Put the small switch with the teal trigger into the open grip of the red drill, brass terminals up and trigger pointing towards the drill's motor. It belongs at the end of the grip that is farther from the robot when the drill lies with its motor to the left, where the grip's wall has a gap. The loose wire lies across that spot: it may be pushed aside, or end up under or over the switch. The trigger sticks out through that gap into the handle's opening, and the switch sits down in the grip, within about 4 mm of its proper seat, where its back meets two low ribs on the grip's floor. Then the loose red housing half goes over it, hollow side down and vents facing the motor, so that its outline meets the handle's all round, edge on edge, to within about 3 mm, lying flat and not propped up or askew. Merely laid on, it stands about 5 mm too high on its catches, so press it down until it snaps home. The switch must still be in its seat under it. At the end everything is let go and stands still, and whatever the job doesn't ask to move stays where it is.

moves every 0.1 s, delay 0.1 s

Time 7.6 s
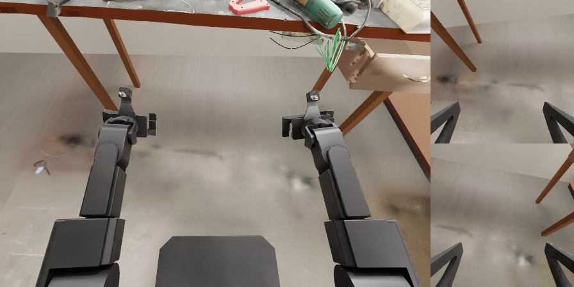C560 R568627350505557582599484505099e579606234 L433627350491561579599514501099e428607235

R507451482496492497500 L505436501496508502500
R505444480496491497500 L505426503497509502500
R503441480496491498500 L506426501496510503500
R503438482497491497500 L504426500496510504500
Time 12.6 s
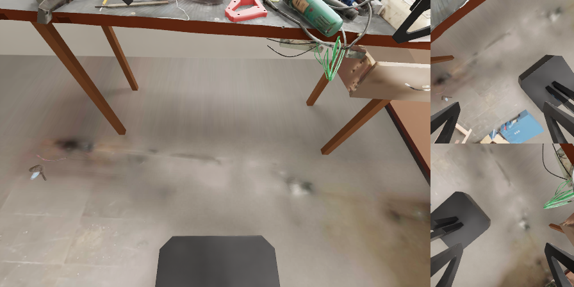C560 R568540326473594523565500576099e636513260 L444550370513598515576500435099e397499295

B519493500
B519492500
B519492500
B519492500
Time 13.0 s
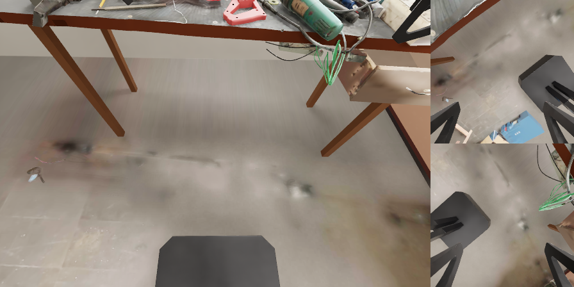C560 R568540326473594523565500576099e636513260 L444550370513598515576500435099e397499295

B519492500
B519492500
B519492500
B519492500
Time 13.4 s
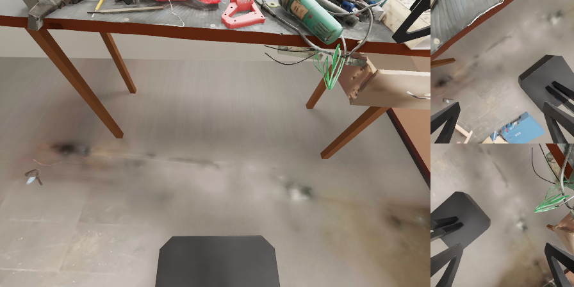C560 R568540326473594523565500576099e636513260 L444550370513598515576500435099e397499295

B519492500
B519492500
B519492500
B519492500
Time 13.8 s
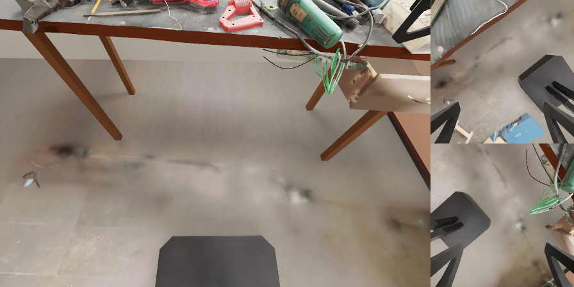C560 R568540326473594523565500576099e636513260 L444550370513598515576500435099e397499295

B519492500
B519492500
B519492500
B519492500
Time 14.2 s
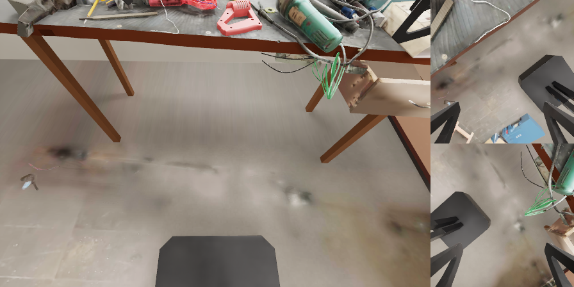C560 R568540326473594523565500576099e636513260 L444550370513598515576500435099e397499295

B519492500
B519493500
B519493500
B519493500
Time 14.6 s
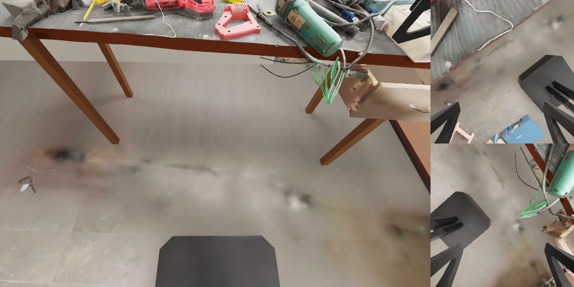C560 R568540326473594523565500576099e636513260 L444550370513598515576500435099e397499295

B518492500
B518492500
B519492500
B519492500
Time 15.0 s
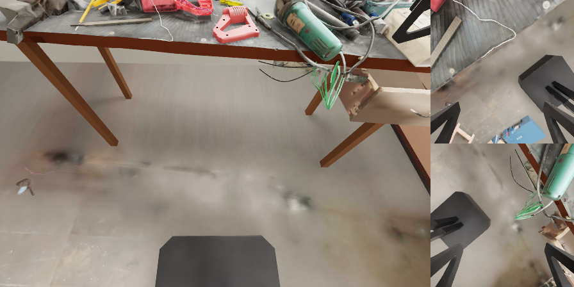C560 R568540326473594523565500576099e636513260 L444550370513598515576500435099e397499295

B519492500
B519492500
B519492500
B519492500
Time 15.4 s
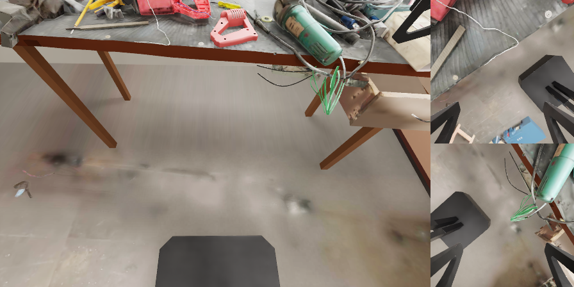C560 R568540326473594523565500576099e636513260 L444550370513598515576500435099e397499295

B519492500
B519492500
B519492500
B519492500
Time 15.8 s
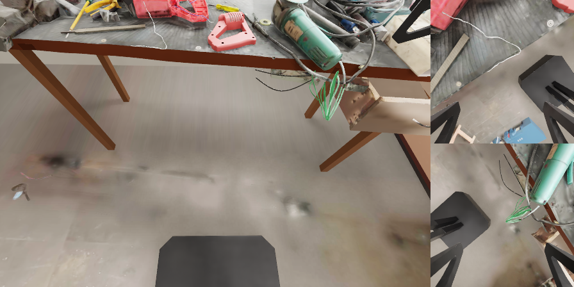C560 R568540326473594523565500576099e636513260 L444550370513598515576500435099e397499295

B519492500
B519492500
B519493500
B519493500
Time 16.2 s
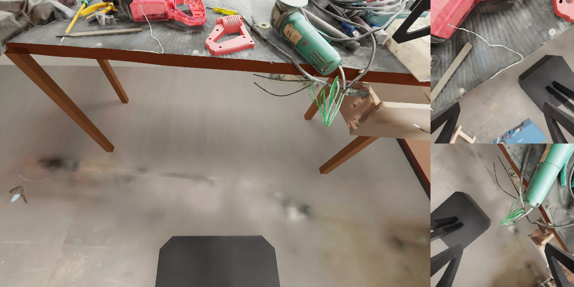C560 R568540326473594523565500576099e636513260 L444550370513598515576500435099e397499295

B519493500
B519492500
B519492500
B519492500
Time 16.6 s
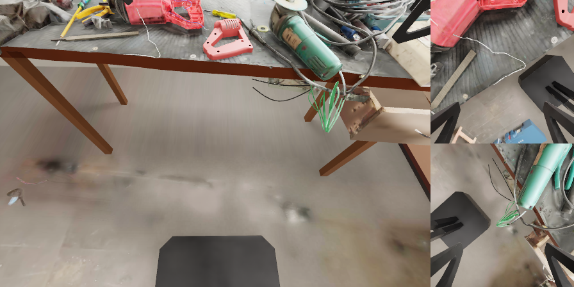C560 R568540326473594523565500576099e636513260 L444550370513598515576500435099e397499295

B519492500
B519492500
B519492500
B519492500
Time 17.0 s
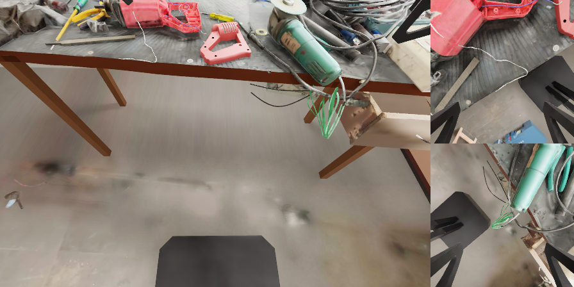C560 R568540326473594523565500576099e636513260 L444550370513598515576500435099e397499295

B519492501
B518492500
B518492500
B518492500
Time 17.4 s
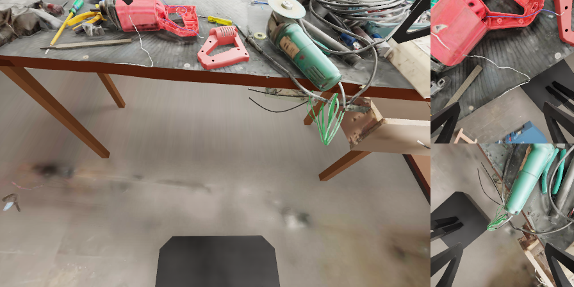C560 R568540326473594523565500576099e636513260 L444550370513598515576500435099e397499295

B519492500
B519493500
B519493500
B519492500
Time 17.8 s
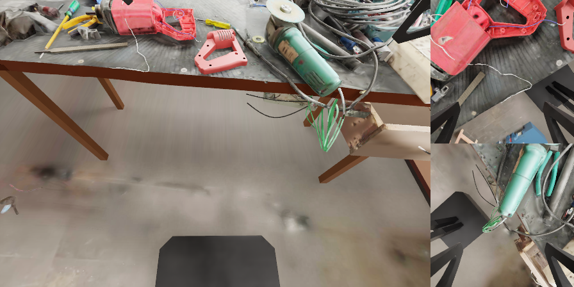C560 R568540326473594523565500576099e636513260 L444550370513598515576500435099e397499295

B519492500
B519492500
B519492500
B519492500
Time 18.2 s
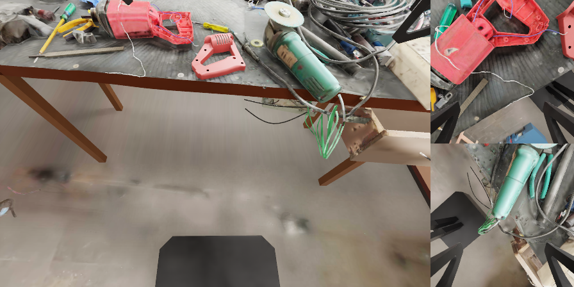C560 R568540326473594523565500576099e636513260 L444550370513598515576500435099e397499295

B519492500
B519492500
B519492500
B519492500
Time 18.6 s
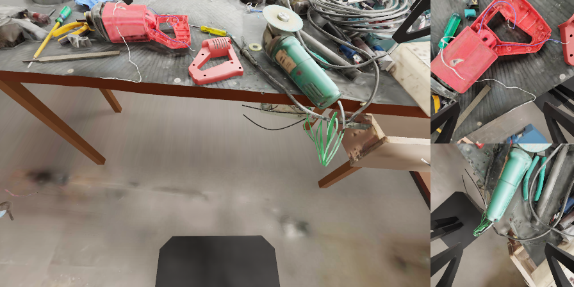C560 R568540326473594523565500576099e636513260 L444550370513598515576500435099e397499295

B519492500
B519492500
B519493500
B519493500
